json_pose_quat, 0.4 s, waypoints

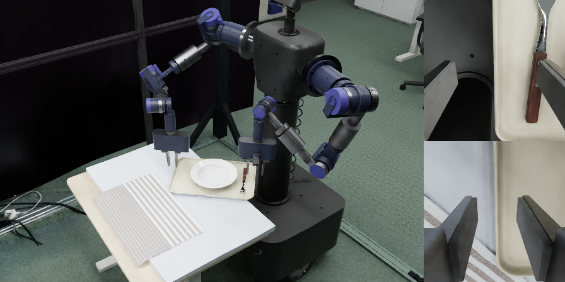R 448 -143 76, 0 0 -100, -74 68 0, 27. L 171 109 73, 0 -1 -100, 74 -67 1, 57. Camera 1206 1301 1310, -46 -68 -56, -83 56 0
{"right": {"position": [0.448, -0.143, 0.076], "rotation": [0.000, -0.402, 0.915, -0.001], "gripper": 0.027}, "left": {"position": [0.171, 0.109, 0.073], "rotation": [0.003, 0.914, 0.407, 0.001], "gripper": 0.057}}

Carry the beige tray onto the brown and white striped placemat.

{"right": {"position": [0.446, -0.143, 0.028], "rotation": [0.000, -0.405, 0.914, 0.000], "gripper": 0.026}, "left": {"position": [0.169, 0.104, 0.029], "rotation": [0.003, 0.912, 0.409, -0.003], "gripper": 0.029}}
